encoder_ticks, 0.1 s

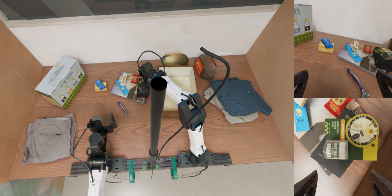R joints 31 120 101 -46 1 3, 438 -3 138, 38 19 -91, 45 -89 0, 68. L joints -3 2 0 -7 -3 -12, 239 250 173, 99 1 -16, 4 -98 19, 94. Camera -104 18 1007, 47 -2 -88, -6 -100 -2
2395,3408,3192,1525,2056,2081,68,2014,2069,2051,1963,2017,1915,94

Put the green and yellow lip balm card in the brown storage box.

2400,3416,3208,1527,2052,2071,68,2014,2069,2051,1963,2017,1915,94
